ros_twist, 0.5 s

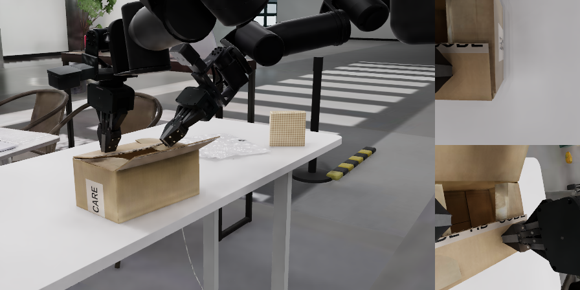R 422 208 124, 18 73 -66, 97 -25 0, 0. L 482 320 124, 15 -1 -99, 99 -6 15, 0. Camera -291 961 373, 59 -77 -25, -79 -61 0

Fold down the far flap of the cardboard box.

right_twist: {linear: {x: 0.000, y: 0.000, z: 0.000}, angular: {x: 0.00, y: 0.00, z: 0.00}}
right_gripper: {position: 0.000}
left_twist: {linear: {x: 0.000, y: 0.000, z: -0.013}, angular: {x: 0.00, y: 0.00, z: 0.00}}
left_gripper: {position: 0.000}
